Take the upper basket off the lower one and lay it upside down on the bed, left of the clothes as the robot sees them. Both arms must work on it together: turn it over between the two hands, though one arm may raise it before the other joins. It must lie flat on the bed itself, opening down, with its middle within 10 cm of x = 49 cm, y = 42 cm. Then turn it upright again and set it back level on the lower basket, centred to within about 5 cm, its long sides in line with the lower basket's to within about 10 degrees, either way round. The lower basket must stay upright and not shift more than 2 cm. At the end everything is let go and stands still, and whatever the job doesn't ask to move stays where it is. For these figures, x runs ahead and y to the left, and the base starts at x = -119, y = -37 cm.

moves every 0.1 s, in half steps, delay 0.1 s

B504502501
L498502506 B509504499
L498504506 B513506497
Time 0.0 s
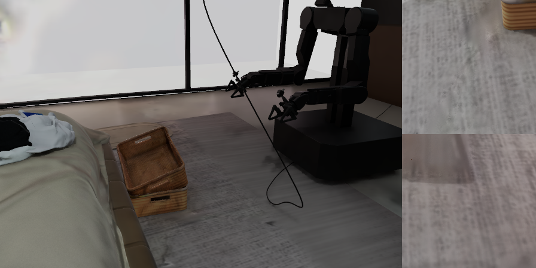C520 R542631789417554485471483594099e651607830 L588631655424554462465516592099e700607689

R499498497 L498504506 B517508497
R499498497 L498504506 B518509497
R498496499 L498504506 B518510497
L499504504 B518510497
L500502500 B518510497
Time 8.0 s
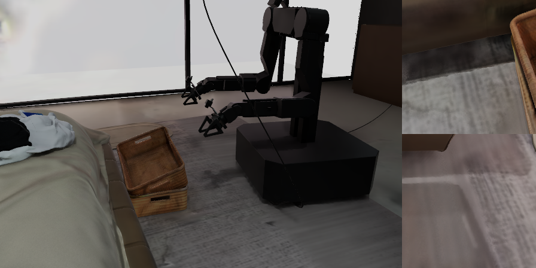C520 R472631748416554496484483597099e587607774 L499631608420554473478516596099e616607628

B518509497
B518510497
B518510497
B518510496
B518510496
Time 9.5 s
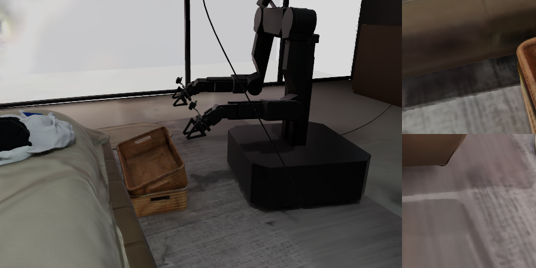C520 R459631742416554498487483598099e574607764 L483631602419554475481516597099e599607618

B518510497
B518510497
B518509496
B518509496
B518509496
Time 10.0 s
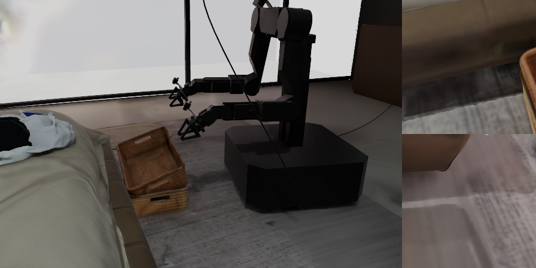C520 R454631739416554499488483598099e569607761 L476631599419554476482516597099e593607614

B518510496
B518510497
B518510497
B518510497
B518510496
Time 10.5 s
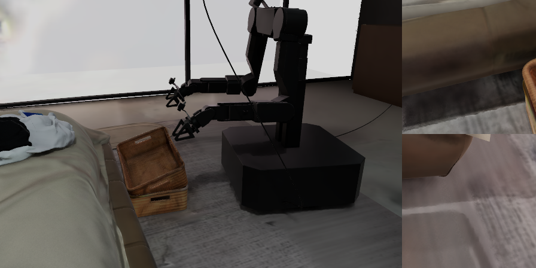C520 R450631737416554500488483598099e565607758 L471631597419554477482516597099e588607611

B518510496
B518509496
B518509496
B518509497
B518510497
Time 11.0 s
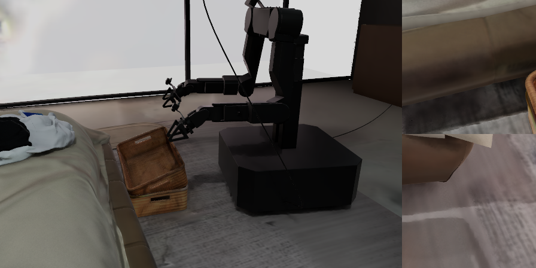C520 R445631735416554501489483598099e560607755 L465631595419554477483516597099e582607608

B518510496
B518510496
B518510496
B518510496
B518510497
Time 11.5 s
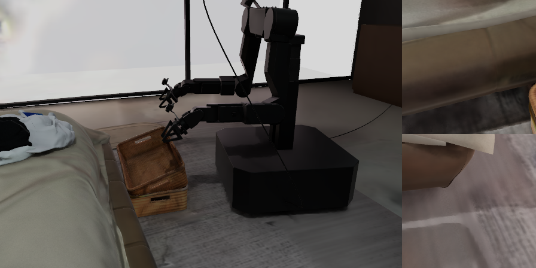C520 R440631733416554501490483598099e556607752 L459631593419554478484516598099e576607604

B518510497
B518509497
B518509496
B518509496
B518510496
